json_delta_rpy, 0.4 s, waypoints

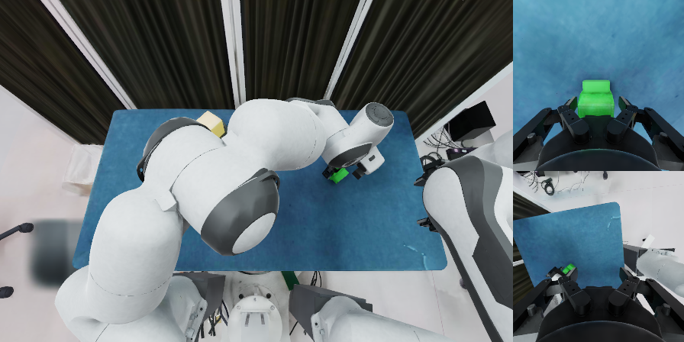R 301 -339 287, 0 0 -100, -100 4 0, 85. L 474 -218 40, 0 0 -100, -71 71 1, 85. Camera 114 21 851, 37 4 -93, 12 -99 0

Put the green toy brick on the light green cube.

{"right": {"position": {"x": 0.1, "y": -0.1, "z": -0.1}}, "left": {"position": {"x": 2.3, "y": -0.8, "z": 1.1}, "rotation": {"roll": -0.1, "pitch": -0.1, "yaw": 0.1}}}
